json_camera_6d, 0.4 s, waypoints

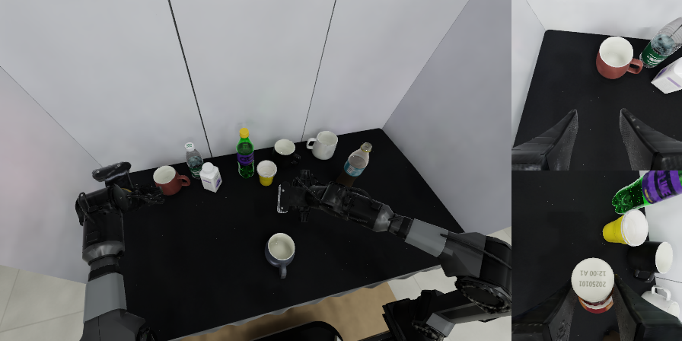R 114 73 689, -29 4 96, 5 -100 6, 37. L -321 76 619, -18 7 98, 93 -32 19, 45. Camera 758, 0 -57 -82
{"right": {"position": [0.114, 0.073, 0.689], "rotation": [-0.956, -0.066, -0.285, 0.052, -0.997, 0.058], "gripper": 0.037}, "left": {"position": [-0.321, 0.076, 0.619], "rotation": [-0.326, -0.945, 0.005, 0.928, -0.319, 0.194], "gripper": 0.045}}

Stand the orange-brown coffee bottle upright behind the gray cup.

{"right": {"position": [0.077, 0.071, 0.664], "rotation": [-0.819, -0.402, -0.410, 0.338, -0.915, 0.221], "gripper": 0.000}, "left": {"position": [-0.334, 0.049, 0.656], "rotation": [-0.321, -0.947, 0.010, 0.929, -0.313, 0.199], "gripper": 0.046}}
